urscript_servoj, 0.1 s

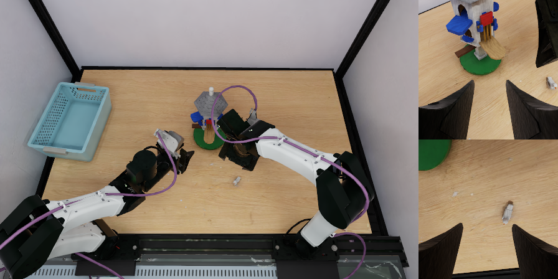R joints 41 95 67 -46 14 64, 264 -94 98, 36 0 -93, -40 -90 -15, 64. L joints -43 68 20 38 -5 -2, 274 64 166, 77 -61 -16, -62 -79 0, 41. Camera -152 0 963, 50 -1 -87, 0 -100 1
servoj([0.7119, 1.6522, 1.1635, -0.8058, 0.2399, 1.1121]) # right
rq_move(72) # right
servoj([-0.7589, 1.1847, 0.3518, 0.6714, -0.0873, -0.0273]) # left
rq_move(138) # left

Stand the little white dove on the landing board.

servoj([0.6519, 1.7408, 1.2009, -0.9351, 0.0966, 1.2135]) # right
servoj([-0.7698, 1.1933, 0.3550, 0.6766, -0.1031, -0.0263]) # left
rq_move(142) # left
